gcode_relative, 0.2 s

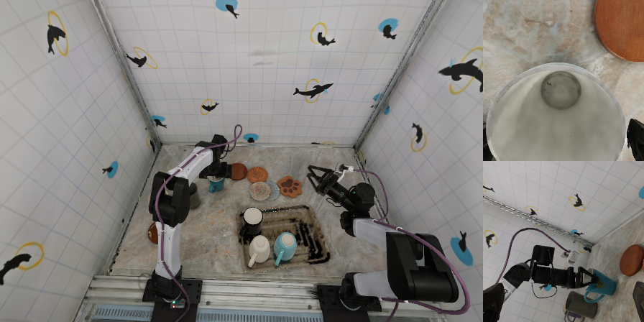R 363 -188 249, 70 71 9, 34 -22 -91, 96. L 447 191 97, 25 2 -97, 5 -100 -1, 95. Camera -124 46 864, 66 3 -75, 4 -100 -1

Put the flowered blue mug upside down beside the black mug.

T2 G91 G1 X10.1 Y0.2 Z-9.5 A0.0 B0.0 C0.2 S95.8
